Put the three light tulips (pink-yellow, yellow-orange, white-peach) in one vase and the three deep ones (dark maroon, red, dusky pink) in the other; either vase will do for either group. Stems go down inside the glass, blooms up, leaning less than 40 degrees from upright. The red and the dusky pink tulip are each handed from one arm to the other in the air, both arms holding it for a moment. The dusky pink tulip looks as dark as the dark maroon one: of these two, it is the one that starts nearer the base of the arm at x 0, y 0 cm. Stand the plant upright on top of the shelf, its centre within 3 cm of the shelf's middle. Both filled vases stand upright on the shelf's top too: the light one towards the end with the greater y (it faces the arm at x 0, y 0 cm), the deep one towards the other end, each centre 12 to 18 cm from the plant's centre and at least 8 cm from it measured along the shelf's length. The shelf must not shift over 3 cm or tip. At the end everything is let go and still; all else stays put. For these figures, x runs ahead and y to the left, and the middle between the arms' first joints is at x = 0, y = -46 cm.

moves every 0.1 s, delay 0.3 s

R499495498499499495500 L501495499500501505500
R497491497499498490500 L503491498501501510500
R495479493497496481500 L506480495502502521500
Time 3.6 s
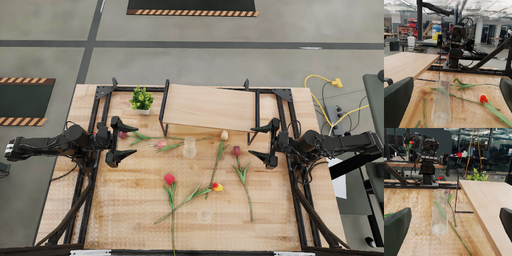C565 R553698334402502518517491598082 L452698333600493504504495400082

R493472491495495473500 L508473492502503530500
R492465488494494467500 L508466491502504536500
R492463488494493465500 L509466491502504538500
R493465488495494467500 L508467492502504536500
R494470489495495470500 L506470492502504533500
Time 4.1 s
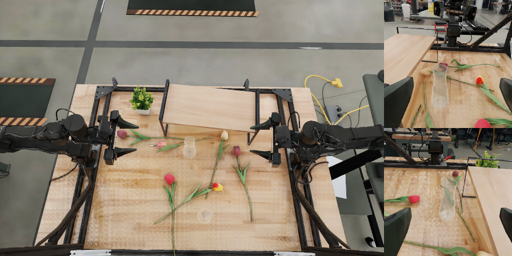C565 R551689330406532511509492599082 L454689331597526501502498400082

R496479492497496479500 L504480495502503523500
R496488496497497486500 L502487496501502515500
R499494498499499494500 L501494498501501507500
L500498499
hold
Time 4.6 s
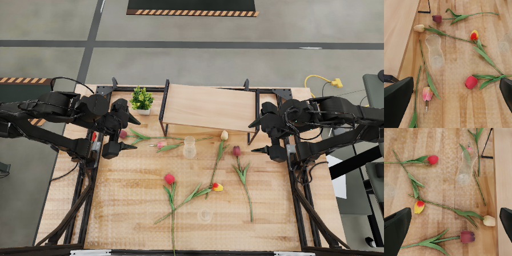C565 R548677325431573499498499600082 L456677328570571498497500400082

hold
hold
hold
hold
R493504495500498501500 L499508507501500503500
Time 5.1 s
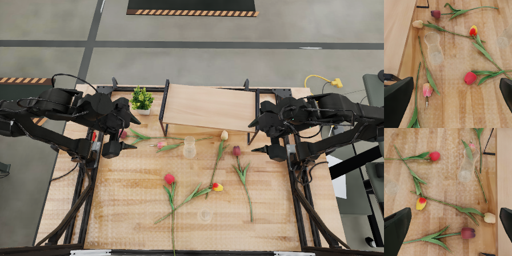C565 R548675325435576498497500600082 L457675327566575498496500400082

R487508490500496502500 L498516513501501505500
R477519477499492504500 L492531526501503510500
R469526467499488506500 L487542536500506514500
R468534457499486506494 L480548541496506514500
R471535453499486507494 L474549541493506512500
R479538450498485507494 L467546538488504504500
R486539449498484507500 L462544536484503497500
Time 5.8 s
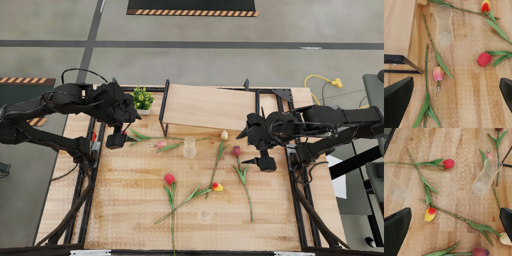C565 R539682317432573491487500599082 L454686337556583497493501400082

R495539450497485507500 L460535533484497484500
R501537452497486507500 L460527531486492474500
R504527465498489505500 L464515531494484468500
R505518476499492503500 L467507532501479465500
R503509490499497502500 L474512535508481474500
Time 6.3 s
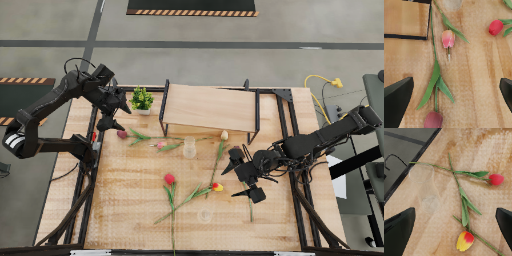C565 R530701292429564470461500592074 L437708356555580476487480403082

R501503497 L479519540512485482500
L486533542512492493500
L490541544513497499500
L495534532510500502500
L496524521507500501500
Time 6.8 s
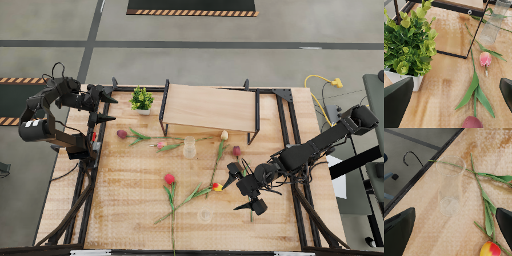C565 R532710281429559461451500587074 L421718375590544501507488401082

L498511509
L499503503
hold
hold
hold
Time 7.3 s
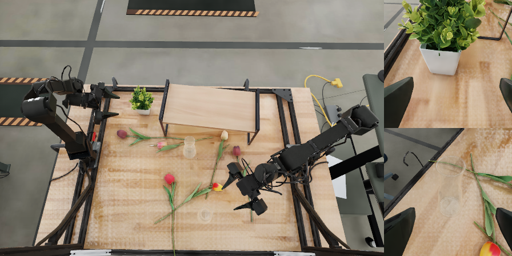C565 R532710281429559460451500587074 L419731387590544507508501400082

hold
R495505496 L504503502500499499500
R490509493500500501500 L509506504
R478518487498500503500 L518512507500499497500
R469525482497499505500 L524516509499499495500
R468528481498499505500 L528517511500499495500
R470524482498500504500 L529518511500499495500
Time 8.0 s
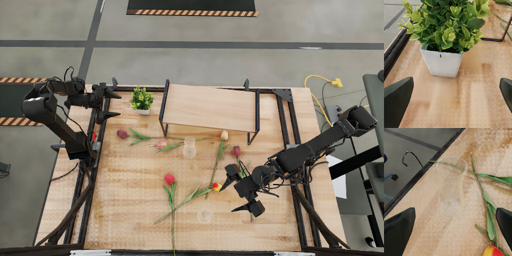C565 R529713279429558460451500587074 L421732388590543508509500400082

R473519485 L528515508500499497500
R476515487 L526511505500500498500
R483509491 L522508503
R489507494 L520507502
R495503498 L514505501
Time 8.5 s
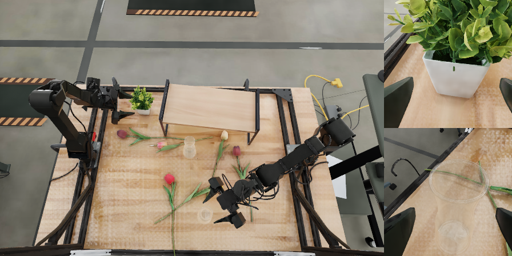C565 R516724271426552458450500587074 L434739393593536510511501401082

R498501499 L509503500
L503502500
hold
hold
hold
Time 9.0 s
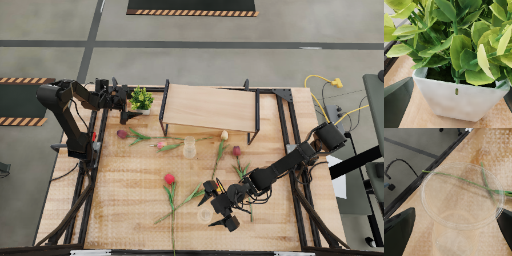C565 R511727269426552458451500587074 L443742394593535510510500401082

hold
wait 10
R500499500500499501472 L501500500500500500460
R500499500500499501472 L501499500500500500460
R500500500500500501460 L500500499500500500461
R500499500500500501465 L500500500500500500468
